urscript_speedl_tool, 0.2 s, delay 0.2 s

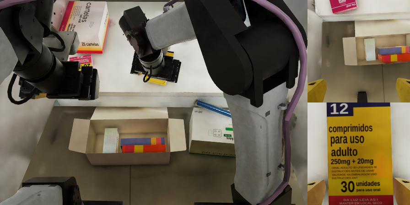R 6 549 488, 11 89 44, 97 0 -25, 76. L -175 399 305, 2 94 34, 100 -1 -2, 79. Camera 711, -1 82 57, 100 1 0

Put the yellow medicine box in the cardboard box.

speedl(in_tool([0.000, 0.000, 0.000, 0.00, 0.00, 0.00]), a=5) # right
rq_move(75) # right
speedl(in_tool([0.000, 0.000, 0.000, 0.00, 0.00, 0.00]), a=5) # left
rq_move(41) # left
